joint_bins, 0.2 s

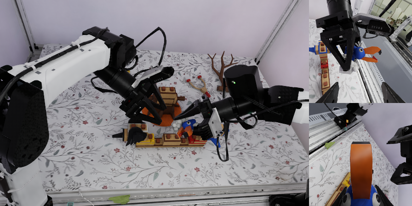R joints 58 94 71 -16 -32 -72, 184 27 224, -5 85 -52, 63 43 65, 42. L joints -31 103 91 -78 67 67, 195 94 263, -48 -79 -39, -87 36 34, 66. Camera -122 206 699, 62 -18 -77, -10 -98 15

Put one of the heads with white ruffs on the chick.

125 133 141 104 138 140 81 128 128 128 129 128 127 177
